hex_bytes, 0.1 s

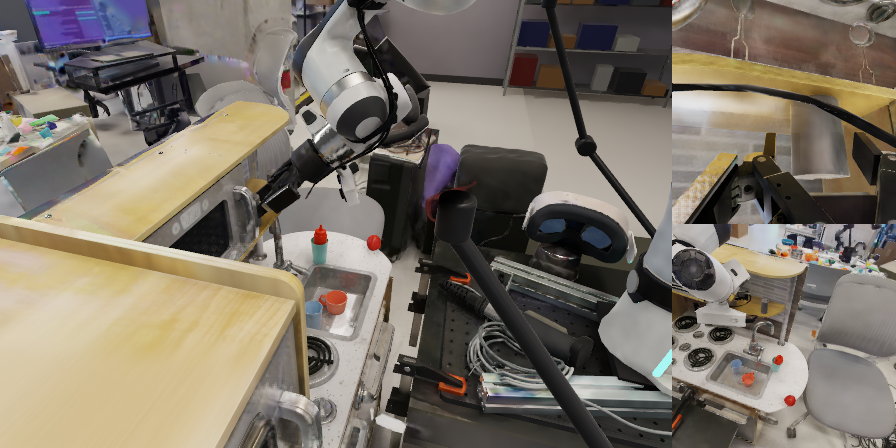R -150 394 725, -76 65 -5, 7 0 -100, 61. Camera 747, 0 52 86, 100 0 0

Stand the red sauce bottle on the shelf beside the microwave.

85C7C67AA8008008004E3
